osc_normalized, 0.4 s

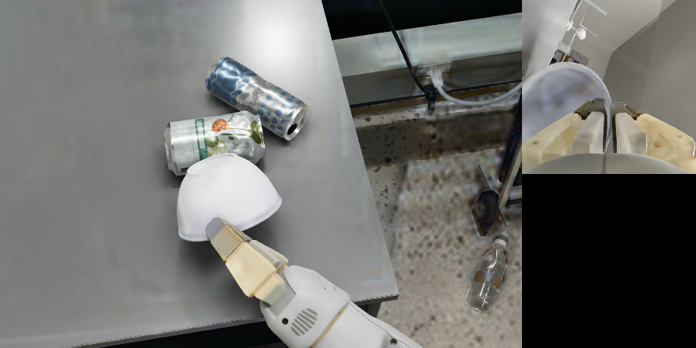R 574 17 90, 69 69 22, -50 24 83, 6. Camera 171 22 938, 48 -6 -87, -13 -99 0

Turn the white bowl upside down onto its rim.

[-0.245, -0.096, -0.013, 0.052, 0.269, 0.041, 0.26]
